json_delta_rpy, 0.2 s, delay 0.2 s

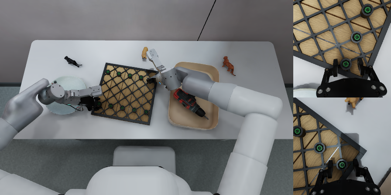R 539 -54 56, 44 25 -86, 49 -87 0, 43. L 394 233 52, 13 -48 -87, -97 -25 0, 41. Camera 138 -9 909, 32 -1 -95, 0 -100 1

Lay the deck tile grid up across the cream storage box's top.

{"right": {"position": {"x": 0.0, "y": 0.2, "z": -6.7}, "grip": 0.60}, "left": {"position": {"x": -0.3, "y": 0.2, "z": -6.2}, "grip": 0.59}}
